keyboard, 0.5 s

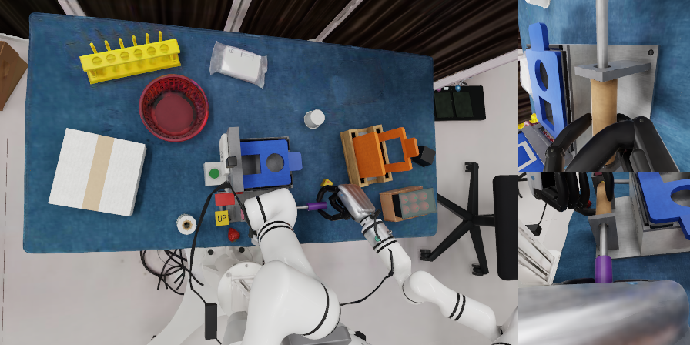R 403 883 -31, -75 64 -17, -8 17 98, 19, tips -10 99 115, -28 116 144, -26 72 85, -38 80 64, -56 81 57. L 253 887 -42, -7 70 71, 6 71 -70, 25, tips 22 96 110, 48 123 136, 41 79 83, 54 82 67, 68 86 54. Camera 949, 25 97 6, 97 -25 0

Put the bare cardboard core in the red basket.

R> d38 r1 w5 x19 L> d1 w1 x23
